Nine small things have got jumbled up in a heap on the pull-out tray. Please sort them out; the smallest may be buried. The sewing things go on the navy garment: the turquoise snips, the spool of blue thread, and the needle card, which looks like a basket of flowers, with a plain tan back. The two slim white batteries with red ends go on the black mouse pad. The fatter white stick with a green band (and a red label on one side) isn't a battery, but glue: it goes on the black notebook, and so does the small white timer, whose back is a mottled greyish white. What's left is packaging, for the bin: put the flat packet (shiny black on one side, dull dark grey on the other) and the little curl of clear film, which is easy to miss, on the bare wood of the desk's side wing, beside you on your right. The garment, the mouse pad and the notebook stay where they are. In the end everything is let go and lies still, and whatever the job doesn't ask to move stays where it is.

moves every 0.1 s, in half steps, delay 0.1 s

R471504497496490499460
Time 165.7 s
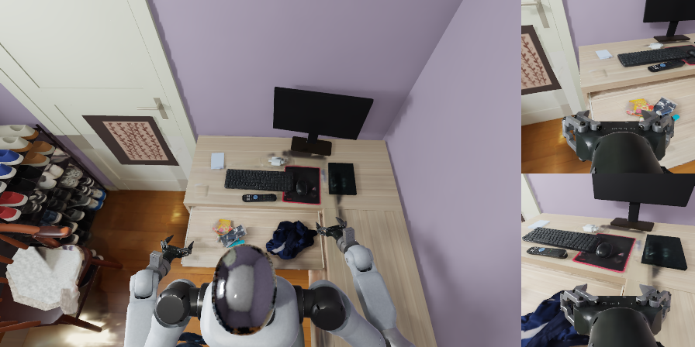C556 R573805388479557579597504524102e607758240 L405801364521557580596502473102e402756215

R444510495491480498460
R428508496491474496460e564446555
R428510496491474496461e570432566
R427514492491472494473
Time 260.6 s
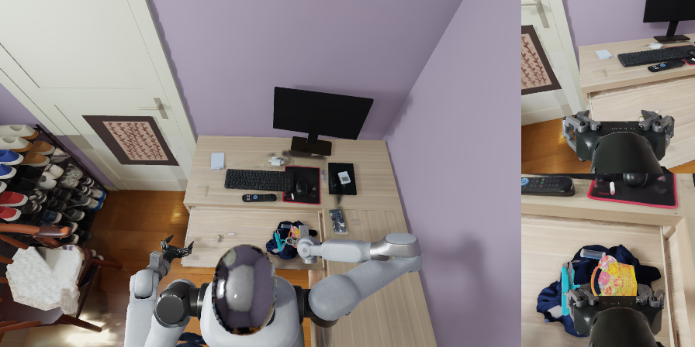C556 R542841375498589546600500505089e620728321 L405801364521557580596502473102e402756215

R504518501500502500490
R502516500
R502516500
R502516500e499516496
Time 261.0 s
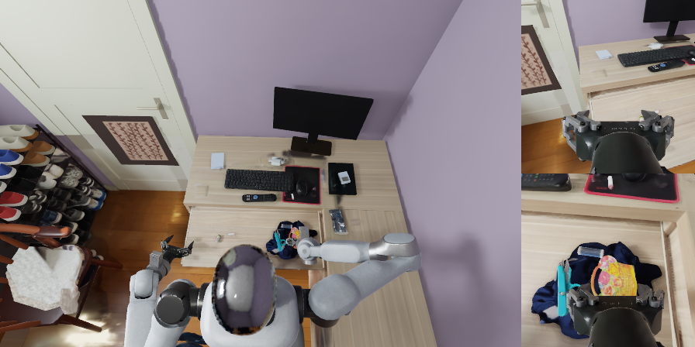C556 R543843375498589546600500504089e620729322 L405801364521557580596502473102e402756215

R502510500500500500514e501512494
R502506500500502500513
R502502502500502500511
hold
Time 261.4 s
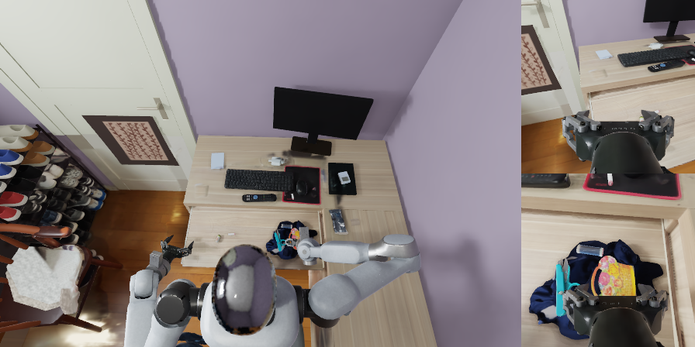C556 R543845375498589546600500504101e620730321 L405801364521557580596502473102e402756215

hold
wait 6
R496472501
R492444502
R469436506500484500460
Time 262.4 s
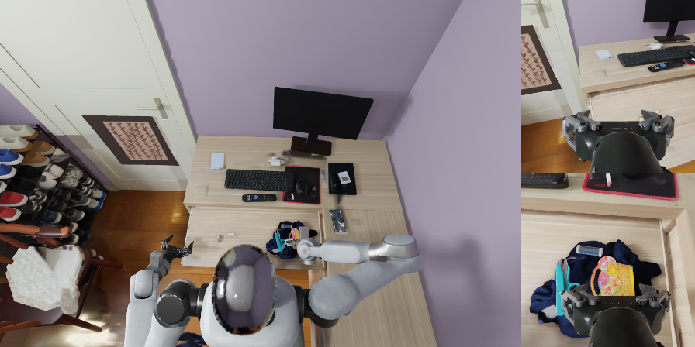C556 R543842375499589546600500503101e620729321 L405801364521557580596502473102e402756215

R449446508500468500460
R437464510498464500460
R431476511498462500460e486502523
R429488512500462500464e481510530
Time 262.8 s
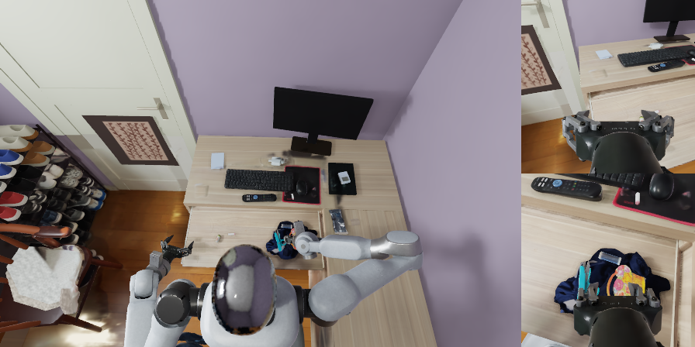C556 R533833376489590543597500525054e620725323 L405801364521557580596502473102e402756215

R431496511500464500476
R431498509498464498491
R431496513500464498500
R430496516500462498500
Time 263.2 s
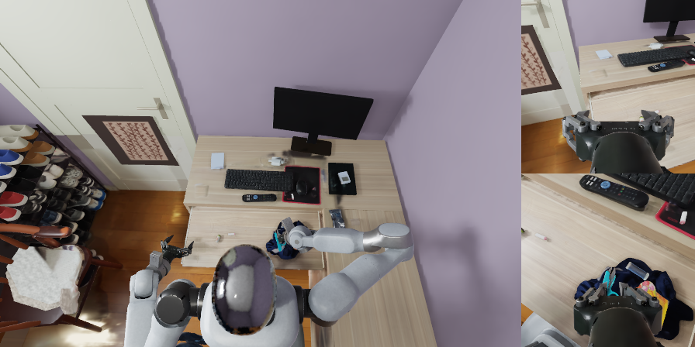C556 R516832378477590536585500553024e613726333 L405801364521557580596502473102e402756215

R431498513498462498500
R432498515500464498500
R434498515500464498500
R431498513500464498500e435458566
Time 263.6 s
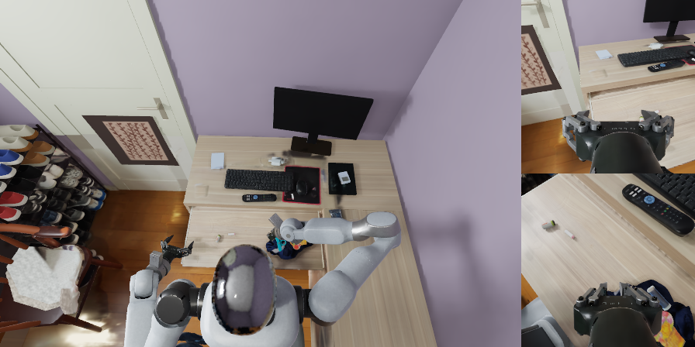C556 R503832379470591528570501572024e606724342 L405801364521557580596502473102e402756215

R434498517502464498500e428450569
R436498517501462496500
R438502514501464494500
R434500517501464496500
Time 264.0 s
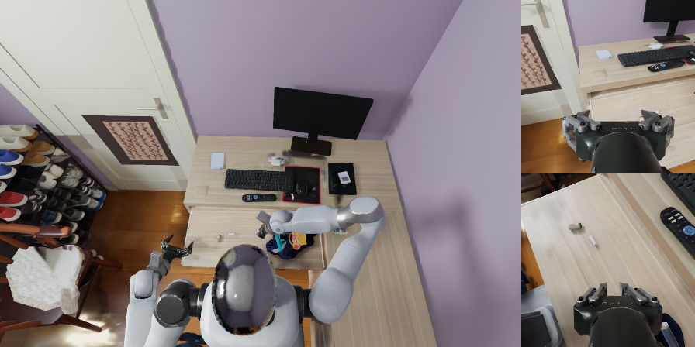C556 R486832380464592518545500589024e590717355 L405801364521557580596502473102e402756215

R434500515499462496500e410452548
R436502518501464496500e401444546
R439500522503464495500
R466502513502480498500
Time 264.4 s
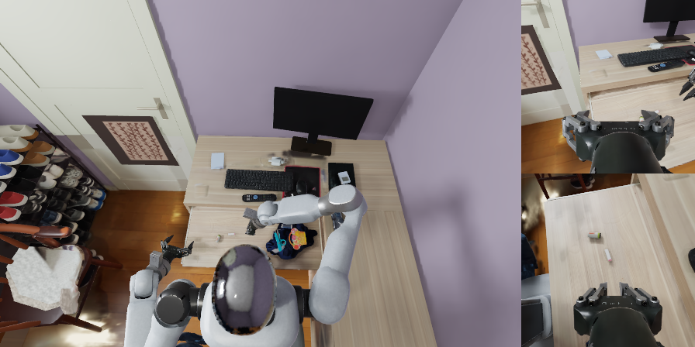C556 R472832381463593506519501598024e574710364 L405801364521557580596502473102e402756215

R470504514502482498500
R465506507502478498500e434474517
R460504512502480498500e432476515
R482504512502486498500
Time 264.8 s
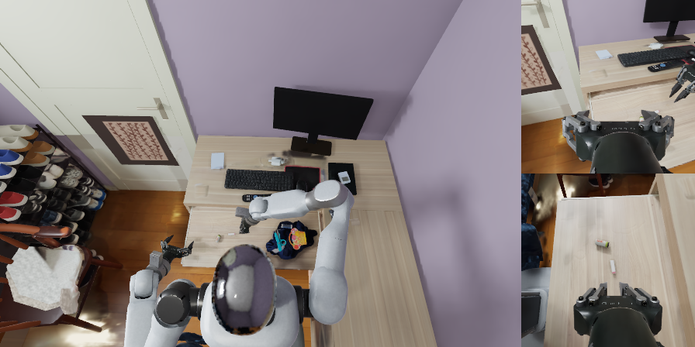C556 R465833382462593502507501600024e564708367 L405801364521557580596502473102e402756215

R488508511502492498500
R489512504502494498500
R486514503
R490514502500496500500
